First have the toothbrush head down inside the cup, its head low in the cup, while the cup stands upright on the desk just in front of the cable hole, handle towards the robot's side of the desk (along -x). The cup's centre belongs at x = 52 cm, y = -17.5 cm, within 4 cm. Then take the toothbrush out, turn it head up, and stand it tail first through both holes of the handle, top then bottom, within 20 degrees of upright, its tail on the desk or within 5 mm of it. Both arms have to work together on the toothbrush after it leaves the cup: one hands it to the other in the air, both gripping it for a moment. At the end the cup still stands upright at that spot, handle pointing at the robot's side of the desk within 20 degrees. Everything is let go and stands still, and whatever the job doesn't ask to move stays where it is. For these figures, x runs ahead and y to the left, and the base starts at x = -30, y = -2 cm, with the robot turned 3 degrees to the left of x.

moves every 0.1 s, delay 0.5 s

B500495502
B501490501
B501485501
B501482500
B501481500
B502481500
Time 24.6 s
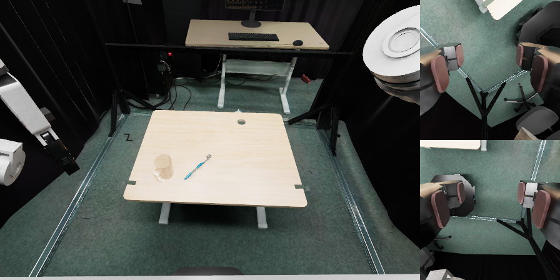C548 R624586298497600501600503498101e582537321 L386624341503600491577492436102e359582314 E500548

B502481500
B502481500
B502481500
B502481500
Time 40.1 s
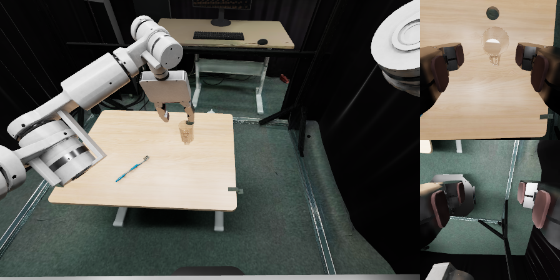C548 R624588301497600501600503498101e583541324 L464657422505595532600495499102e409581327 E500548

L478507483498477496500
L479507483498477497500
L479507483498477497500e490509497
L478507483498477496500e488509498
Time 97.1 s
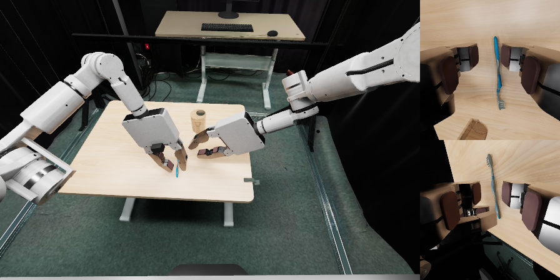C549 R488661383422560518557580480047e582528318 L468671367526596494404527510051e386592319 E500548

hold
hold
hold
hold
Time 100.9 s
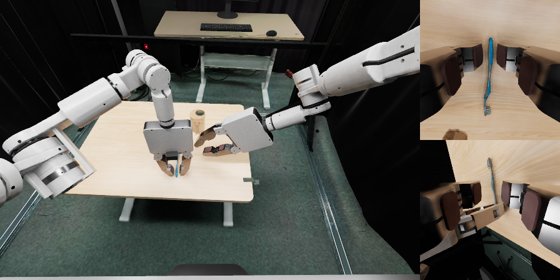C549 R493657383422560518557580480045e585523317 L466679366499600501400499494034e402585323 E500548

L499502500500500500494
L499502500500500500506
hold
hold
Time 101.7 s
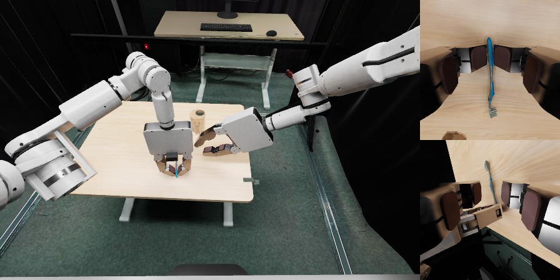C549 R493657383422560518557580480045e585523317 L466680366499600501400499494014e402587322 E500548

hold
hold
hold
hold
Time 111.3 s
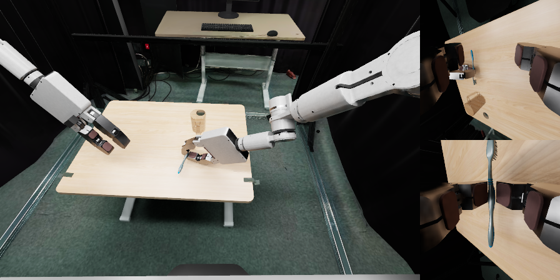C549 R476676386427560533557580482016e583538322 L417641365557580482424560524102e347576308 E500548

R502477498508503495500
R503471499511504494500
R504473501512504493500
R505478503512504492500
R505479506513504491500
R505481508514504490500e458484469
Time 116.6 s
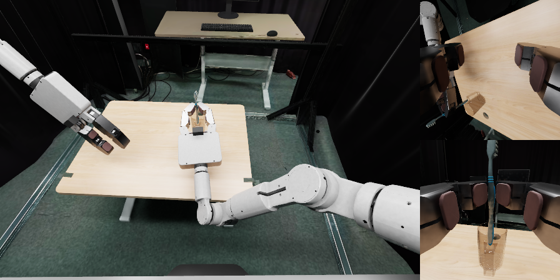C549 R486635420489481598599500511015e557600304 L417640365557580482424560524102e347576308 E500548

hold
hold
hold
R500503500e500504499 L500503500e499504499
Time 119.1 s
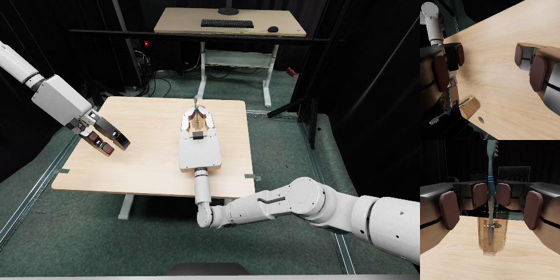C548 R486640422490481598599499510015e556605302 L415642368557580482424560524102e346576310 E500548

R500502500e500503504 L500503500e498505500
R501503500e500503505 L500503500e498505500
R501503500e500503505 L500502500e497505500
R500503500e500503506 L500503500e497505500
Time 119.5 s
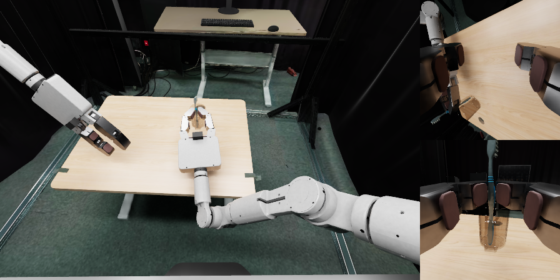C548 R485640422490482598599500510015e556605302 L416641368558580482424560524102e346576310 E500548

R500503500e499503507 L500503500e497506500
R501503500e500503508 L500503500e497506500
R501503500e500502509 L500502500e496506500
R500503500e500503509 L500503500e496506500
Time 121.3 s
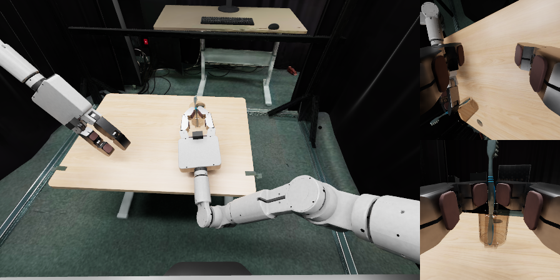C547 R484637421491481598600500509015e553602302 L414639368557580481424560525102e344574311 E500548

R501501501
R501502501
R501501501
R500502501
R500504501
R501505500e502509495
R500505500e502510495
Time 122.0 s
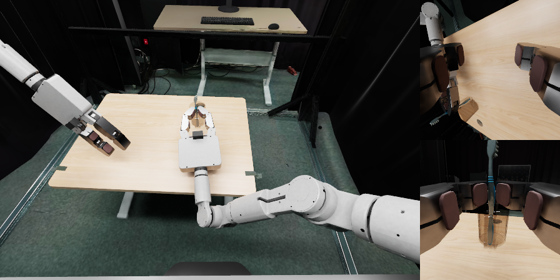C547 R484637422491481598600500509015e553602302 L414639368557580481424560525102e344574311 E500548

R503507501
R502505500
R500503500
hold
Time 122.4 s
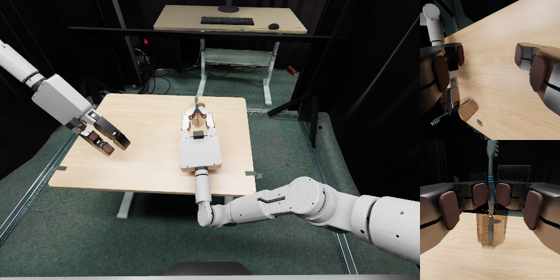C547 R484637422491481598600500509015e554603301 L414639368557580481424560525102e344574311 E500548

hold
hold
R500501500
R500502500
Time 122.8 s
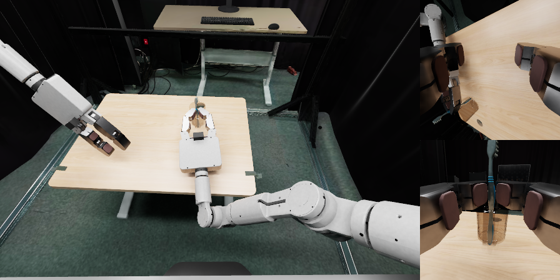C547 R485639422491481598600500509015e554606300 L414639368557580481424560525102e344574311 E500548

R500503499
R500503499
R500502499500500500515
R500501499500500500515
R500500497500500500524
R500500495500500500525
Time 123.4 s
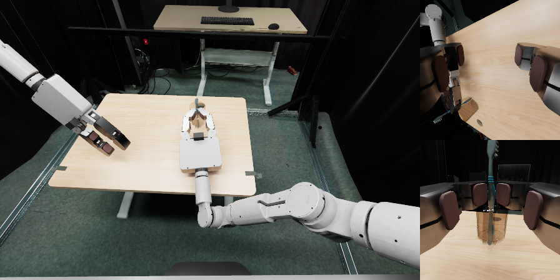C547 R485640422491481598600500509015e554606299 L414639368557580481424560525102e344574311 E500548

R501499494500500500540
R501497493500500500540
R501495490500500499528e508502505
R502494486500500499514e510502506
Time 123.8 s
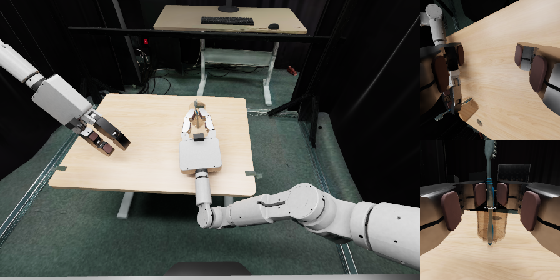C547 R484641421491481598600500509035e554606299 L414639368557580481424560525102e344574311 E500548

R505491475
R504486464
R503488465
R503490469
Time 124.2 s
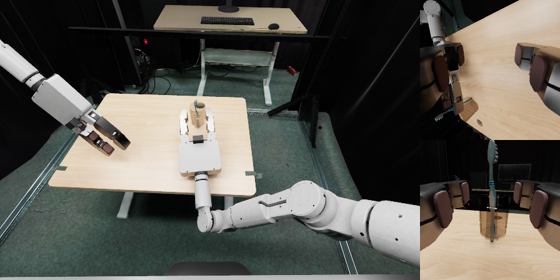C547 R484639418490481598600499510093e555606300 L414639368557580481424560525102e344574311 E500548

R501494477
R501497486
R501498494e504507498
Re504507498
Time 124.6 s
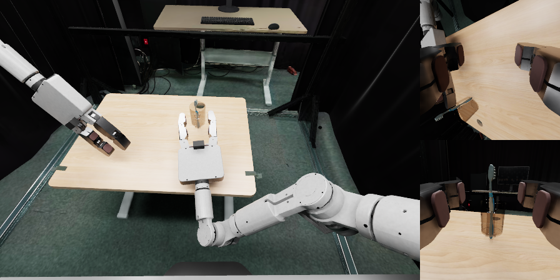C547 R486634406491481598600499509101e559604304 L414639368557580481424560525102e344574311 E500548

R502502501
hold
hold
hold
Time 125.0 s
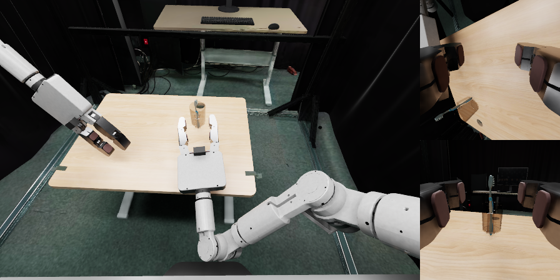C547 R486631397491481598600499510101e561604305 L414639368557580481424560525102e344574311 E500548

hold
hold
hold
hold
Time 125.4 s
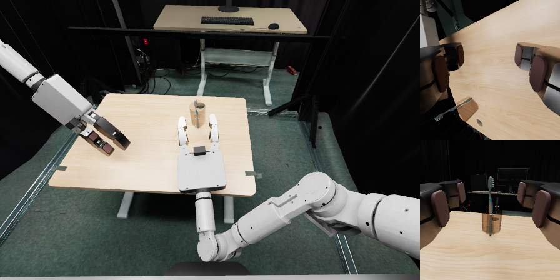C547 R487631397491481598600499509101e562605305 L414639368557580481424560525102e344574311 E500548

hold
hold
hold
hold
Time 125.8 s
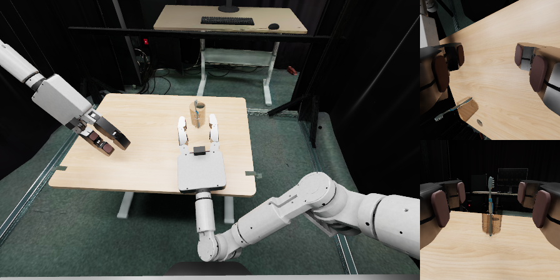C547 R486631397491481598600499509101e562605305 L414639368557580481424560525102e344574311 E500548

hold
hold
hold
hold
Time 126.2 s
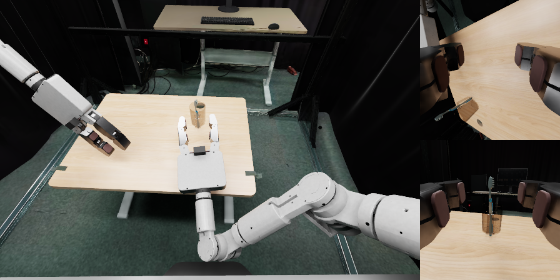C547 R486631397491481598600499509101e562605305 L414639368557580481424560525102e344574311 E500548

done
